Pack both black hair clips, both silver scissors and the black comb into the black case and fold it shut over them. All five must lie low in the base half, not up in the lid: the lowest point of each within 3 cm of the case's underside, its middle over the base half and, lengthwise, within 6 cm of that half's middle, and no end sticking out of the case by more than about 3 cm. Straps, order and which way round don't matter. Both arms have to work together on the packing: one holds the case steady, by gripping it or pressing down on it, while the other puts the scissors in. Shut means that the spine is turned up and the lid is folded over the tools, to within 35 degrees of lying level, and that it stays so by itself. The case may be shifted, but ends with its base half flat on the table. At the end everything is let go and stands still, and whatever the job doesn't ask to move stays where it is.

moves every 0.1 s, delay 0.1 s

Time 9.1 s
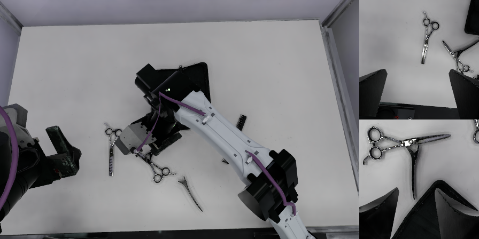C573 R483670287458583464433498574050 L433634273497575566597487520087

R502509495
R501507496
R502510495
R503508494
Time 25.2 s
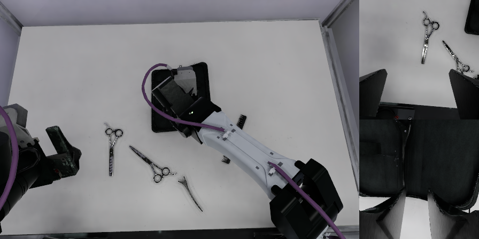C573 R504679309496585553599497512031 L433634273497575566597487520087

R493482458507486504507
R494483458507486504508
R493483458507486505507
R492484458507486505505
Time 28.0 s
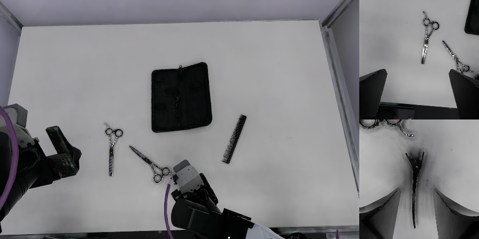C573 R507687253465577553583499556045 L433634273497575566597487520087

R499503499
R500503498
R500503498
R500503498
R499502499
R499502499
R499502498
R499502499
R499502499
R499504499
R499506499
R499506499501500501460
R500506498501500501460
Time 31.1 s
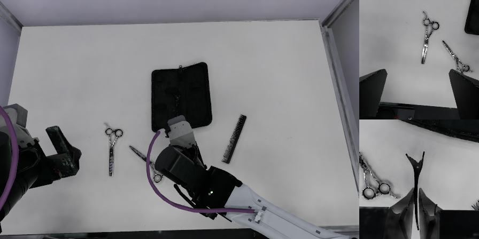C573 R501674279476576560592499538004 L433634273497575566597487520087

R486495542499506500496
R489495534500505501496
R491497532500505501496
R492498532500505501496
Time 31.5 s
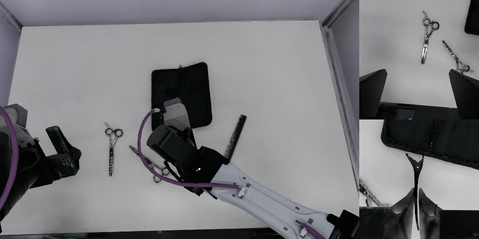C573 R498674289481576562595498532004 L433634273497575566597487520087

R488499543500507501496
R491499535500506501496
R493500534500507501496
R493500534500507500496
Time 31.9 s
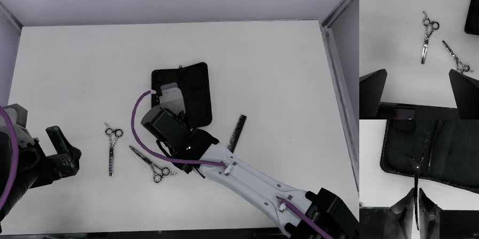C573 R495675300484577562597498526004 L433634273497575566597487520087

R490499541500509501496
R493500534500508501496
R498505528500507500496
R500508521500506499496
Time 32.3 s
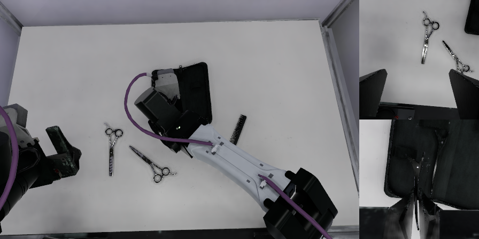C573 R492676311488577563598499520004 L433634273497575566597487520087

R498509522501506500496
R499508522501506500496
R501504516501505500496
R500502513502503500496
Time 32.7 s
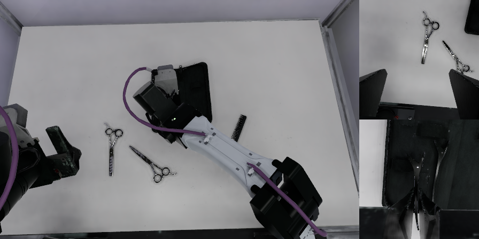C573 R491680315491578562599499516004 L433634273497575566597487520087

R500502510502502500496
R500504509502502500496
R499506510503502501496
R499505511503502501496
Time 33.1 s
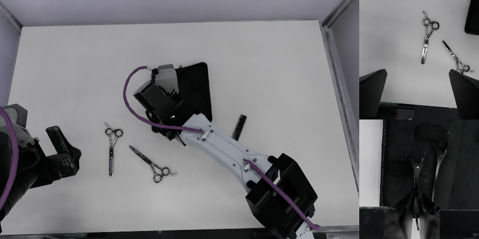C573 R491682316492578562599498515004 L433634273497575566597487520087

R499504513504502502496
R500505511503502501496
R500504510503502501496
R500503508
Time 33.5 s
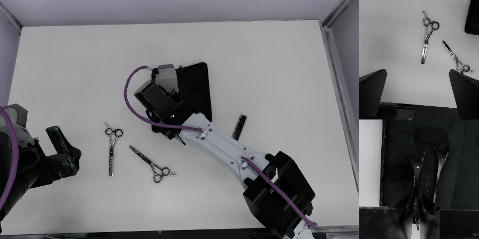C573 R491684317492578562599499515004 L433634273497575566597487520087

R500501507
R500500507
R501501506
R501501506
R501501506
R501501506
R501501506
R501501506
R501501506
R501501506
R501501505
R501501505
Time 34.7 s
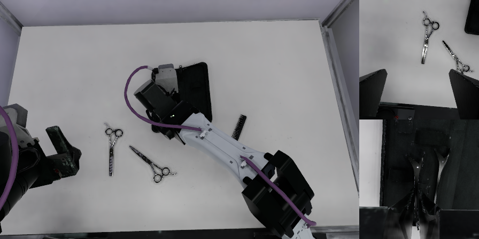C573 R490684318491577563599499515004 L433634273497575566597487520087

R501500504
R501500503
R501500502
R501500502
R501500502
R501500502
R501500502
R501500502
R501500502
hold
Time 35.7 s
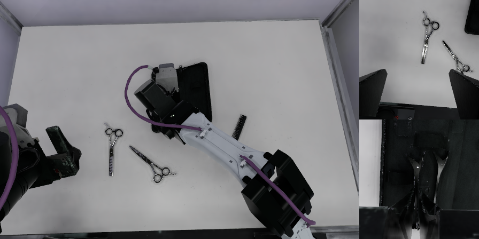C573 R491684319492577564599499514004 L433634273497575566597487520087

hold
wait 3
R501504500 L496502511
R502508500 L493504522499501502500
R502508500 L490506536499502503500
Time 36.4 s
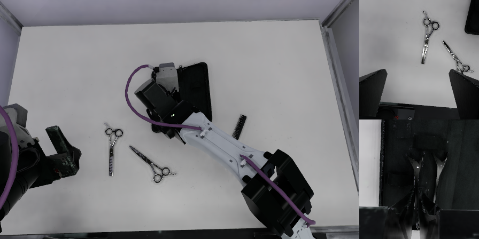C573 R491684320492576564599499513004 L432635274496575566597487521087

R503508499 L490504546501504503500
R503506498 L490500552503505503500
R502505498 L494492541506505502500
R502504497499499499514 L495487542508506502500
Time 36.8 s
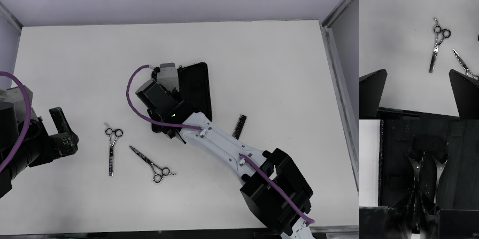C573 R491685320492576565599500513004 L427641284492580559597492523087

R502504497499499499513 L494488544508506502500
R502504497499499499511 L491492551506505503500
R502504497 L492494543505504502500
R503498497 L493494543505505502500
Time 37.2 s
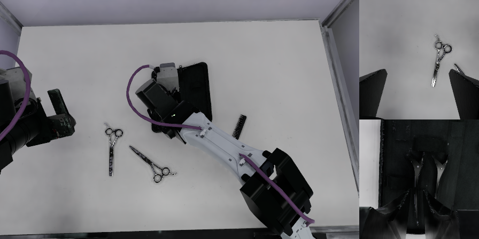C573 R491685320492576565599500513016 L424642295492579561598494521087

R503491497 L492492544506505502500
R502485497 L489491552506505503500
R502484497 L491493543505504503500
R495475494500499499508 L492495543504505503500
